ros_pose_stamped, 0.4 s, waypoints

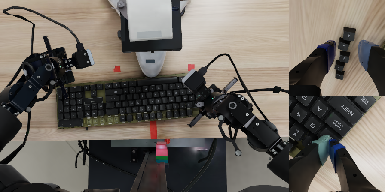R 198 -134 39, 20 18 -96, 70 -71 2, 0. L 292 247 46, 21 2 -98, -94 -26 -21, 26. Camera 147 -7 853, 7 4 -100, -1 -100 -4
right_pose: {position: {x: 0.1975, y: -0.1340, z: 0.0393}, orientation: {x: -0.916, y: -0.378, z: -0.126, w: 0.044}}
right_gripper: {position: 0.0000}
left_pose: {position: {x: 0.2921, y: 0.2470, z: 0.0458}, orientation: {x: -0.791, y: 0.602, z: -0.080, w: 0.072}}
left_gripper: {position: 0.0258}

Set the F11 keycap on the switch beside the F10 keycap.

right_pose: {position: {x: 0.1975, y: -0.1340, z: 0.0393}, orientation: {x: -0.916, y: -0.379, z: -0.124, w: 0.043}}
left_pose: {position: {x: 0.2941, y: 0.2470, z: 0.0378}, orientation: {x: -0.770, y: 0.631, z: -0.077, w: 0.064}}
left_gripper: {position: 0.0260}
